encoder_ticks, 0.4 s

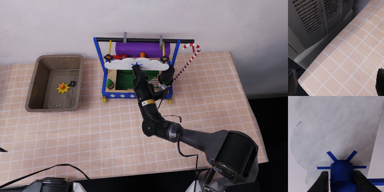R joints 52 96 -49 49 -56 56, 391 -43 267, 98 22 1, 1 1 -100, 22. L joints 83 56 -52 -29 60 45, 124 519 272, 48 48 -73, 70 -71 -2, 80. Camera 4 -29 856, 43 -5 -90, -8 -100 2
2635,3141,1487,2610,1416,2683,22,2997,2685,1453,1714,2733,2564,80

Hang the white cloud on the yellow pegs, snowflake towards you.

2612,3159,1470,2590,1431,2691,0,2997,2685,1453,1714,2733,2564,80
